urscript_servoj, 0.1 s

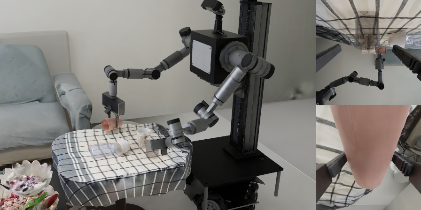R joints 155 -101 -85 -33 -20 99 -19, 522 -257 51, 0 -18 -98, 40 -90 17, 66. L joints -118 -108 57 -83 -33 119 -83, 410 187 97, 0 -88 -47, 100 0 1, 92. Camera 943 1677 880, -32 -88 -34, -94 34 0
servoj([2.7110, -1.7637, -1.4848, -0.5691, -0.3416, 1.7257, -0.3258]) # right
rq_move(72) # right
servoj([-2.0510, -1.8766, 0.9989, -1.4499, -0.5808, 2.0791, -1.4448]) # left
rq_move(1) # left

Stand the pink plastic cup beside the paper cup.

servoj([2.7143, -1.7766, -1.4703, -0.6403, -0.3631, 1.7896, -0.3533]) # right
rq_move(186) # right
servoj([-2.0470, -1.8800, 0.9969, -1.4447, -0.5843, 2.0765, -1.4419]) # left
rq_move(0) # left
